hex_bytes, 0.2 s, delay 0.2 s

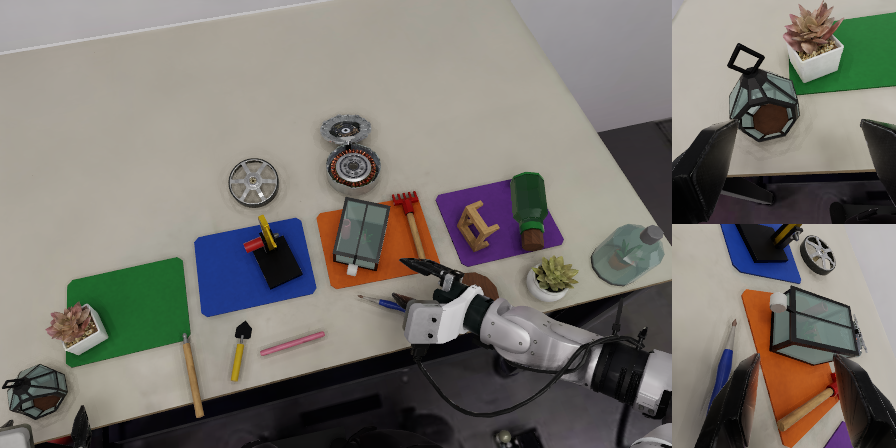R 95 637 261, -75 36 56, 16 -71 68, 50. L -358 637 73, -26 47 84, 97 13 23, 78. Camera 712, 0 88 48, 100 0 0

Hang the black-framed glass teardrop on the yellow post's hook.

80080080080080080064A7E67BA82A80B7F77AF0EE
